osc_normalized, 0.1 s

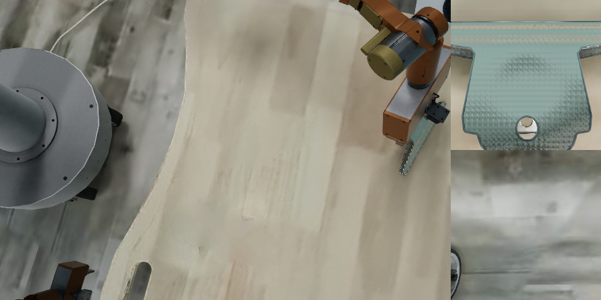R 395 -410 -399, 12 3 -99, 2 -100 -2, 84. L 1048 166 35, 40 -13 -91, -33 -94 -1, 84. Camera 743 -121 748, -5 19 -98, 96 27 0

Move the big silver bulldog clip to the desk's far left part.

[0.000, 0.000, 0.000, 0.000, 0.000, 0.000, -1.00, 0.001, -0.002, 0.001, 0.000, 0.000, 0.000, -1.00]
